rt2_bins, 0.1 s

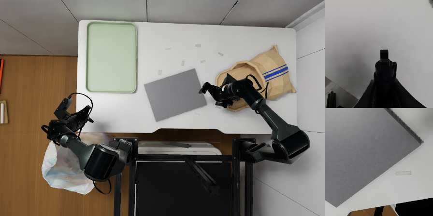R 255 -92 134, -8 31 -95, -50 -84 -23, 99. L 145 488 122, 19 -15 -97, 76 -60 24, 12. Camera 160 190 1116, 4 -6 -100, 2 -100 6

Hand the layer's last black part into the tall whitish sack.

0 128 121 127 124 124 132 0 119 135 126 132 133 133 255
